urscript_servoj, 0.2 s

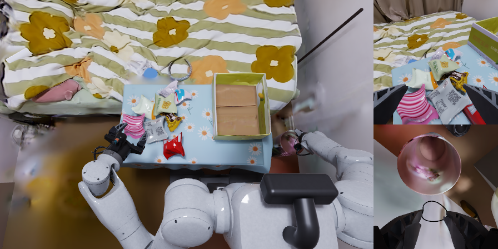R joints -61 -50 -7 -37 -41 2 13, 315 -488 -187, 28 -28 -92, 73 68 1, 35. L joints 133 -72 -149 -121 -11 27 -68, 261 410 232, 75 -29 -59, -39 -92 -5, 79. Camera 80 203 1061, 24 0 -97, 1 -100 0
servoj([-1.0612, -0.8743, -0.1211, -0.6386, -0.7139, 0.0267, 0.2243]) # right
rq_move(143) # right
servoj([2.3126, -1.2505, -2.5997, -2.1192, -0.1989, 0.4754, -1.1847]) # left
rq_move(0) # left

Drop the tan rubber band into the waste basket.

servoj([-1.1053, -0.8983, -0.1013, -0.5864, -0.7542, 0.0348, 0.1882]) # right
rq_move(166) # right
